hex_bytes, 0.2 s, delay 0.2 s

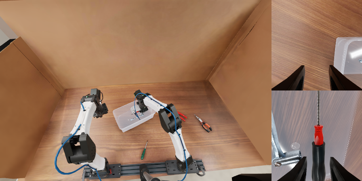R 21 874 480, -9 98 18, -43 -20 88, 33. L -264 731 370, -2 99 16, 89 -6 46, 36. Camera 900, -2 78 62, 100 3 0

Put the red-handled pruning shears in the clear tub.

7FC85268F7D180A802A338008008008008008009E0
